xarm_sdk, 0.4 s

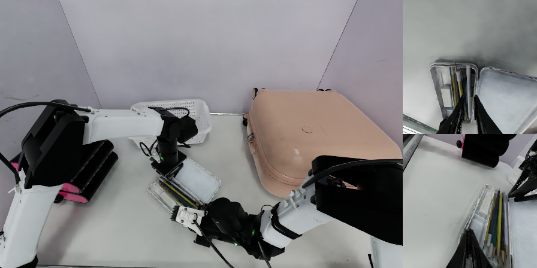R 171 52 26, 37 80 -47, 92 -24 31, 0. L 311 111 49, 0 2 -100, 78 -62 -2, 14. Camera -88 6 601, 75 0 -66, 2 -100 2
right.set_servo_cartesian([170.7, 52.0, 25.9, 147.1, -55.5, 103.6])
right.set_gripper_position(0)
left.set_servo_cartesian([311.3, 111.3, 49.3, -178.9, -1.0, 51.7])
left.set_gripper_position(127)

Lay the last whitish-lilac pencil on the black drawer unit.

right.set_servo_cartesian([170.9, 52.0, 25.9, 147.1, -55.6, 103.5])
left.set_servo_cartesian([317.5, 115.6, 35.0, -178.5, -2.2, 52.9])
left.set_gripper_position(120)
